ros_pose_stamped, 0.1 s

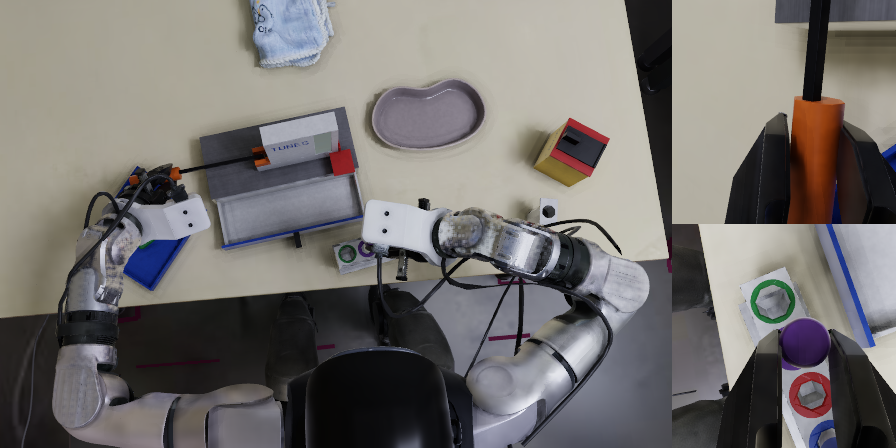R 208 -29 127, 11 65 -75, 98 -19 -1, 16. L 331 260 74, 69 -29 -66, -71 -10 -70, 18. Camera 114 31 921, 15 -1 -99, -7 -100 0
right_pose: {position: {x: 0.2077, y: -0.0294, z: 0.1271}, orientation: {x: -0.723, y: -0.594, z: -0.268, w: 0.230}}
right_gripper: {position: 0.0162}
left_pose: {position: {x: 0.3311, y: 0.2598, z: 0.0741}, orientation: {x: -0.636, y: 0.652, z: -0.379, w: 0.162}}
left_gripper: {position: 0.0180}

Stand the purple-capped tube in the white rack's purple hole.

right_pose: {position: {x: 0.2078, y: -0.0285, z: 0.1205}, orientation: {x: -0.720, y: -0.598, z: -0.269, w: 0.229}}
right_gripper: {position: 0.0000}
left_pose: {position: {x: 0.3313, y: 0.2598, z: 0.0741}, orientation: {x: -0.636, y: 0.652, z: -0.379, w: 0.162}}
left_gripper: {position: 0.0000}
